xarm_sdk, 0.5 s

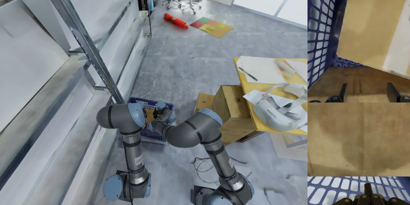R 585 51 202, 2 -13 -99, 99 11 0, 0. L 562 263 196, 0 0 -100, 99 10 0, 61. Camera 83 -4 1328, 52 16 -84, 16 -98 -8
right.set_servo_cartesian([585.0, 51.1, 201.6, 179.7, 7.3, 96.1])
right.set_gripper_position(1)
left.set_servo_cartesian([561.9, 263.2, 195.6, 179.9, -0.2, 95.9])
left.set_gripper_position(595)

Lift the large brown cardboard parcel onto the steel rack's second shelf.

right.set_servo_cartesian([585.2, 48.0, 168.8, 179.8, 5.1, 96.2])
right.set_gripper_position(0)
left.set_servo_cartesian([562.0, 262.6, 164.0, 179.9, 0.2, 95.8])
left.set_gripper_position(598)
